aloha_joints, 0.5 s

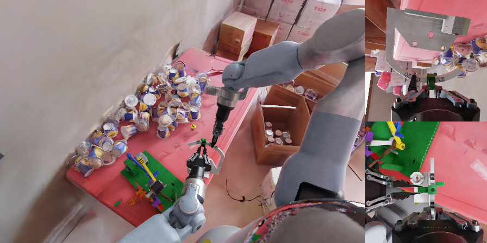R joints -74 -42 3 103 100 -34 -54, 296 -372 159, -9 50 -86, 29 -82 -50, 8. L joints -14 -81 78 -110 104 2 37, 322 -338 175, 35 -90 -25, 93 37 -4, 11. Camera 149 61 906, 34 -50 -80, -82 -57 0
[-0.242, -1.420, 1.357, -1.925, 1.822, 0.027, 0.644, 0.10, -1.289, -0.736, 0.051, 1.793, 1.737, -0.599, -0.934, 0.08]

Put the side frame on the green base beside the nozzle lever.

[-0.225, -1.412, 1.347, -1.922, 1.837, 0.022, 0.624, 0.00, -1.289, -0.736, 0.051, 1.793, 1.738, -0.599, -0.935, 0.00]
